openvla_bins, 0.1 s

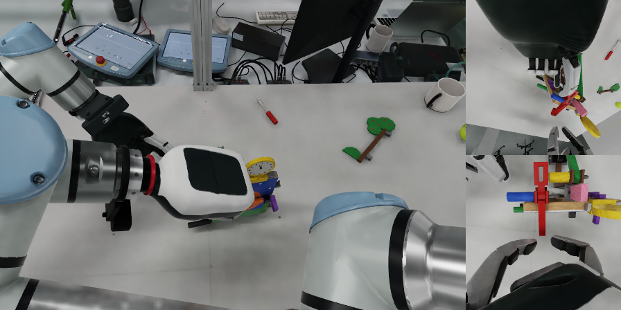R -33 75 589, -3 46 89, 98 -16 11, 22, tips 24 111 202, 29 145 204, 11 102 144, -14 105 142, -31 108 141. L -109 31 664, 85 48 -24, -5 52 85, 23, tips -29 102 209, -31 139 211, -15 98 148, 10 103 143, 26 109 141. Camera 804, 4 -52 -85

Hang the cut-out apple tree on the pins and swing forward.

138 112 123 129 130 134 77 128 128 128 128 128 128 128 128 128 128 128 128 128 128 128 135 117 133 128 123 124 81 128 128 128 128 128 128 128 128 128 128 128 128 128 128 128
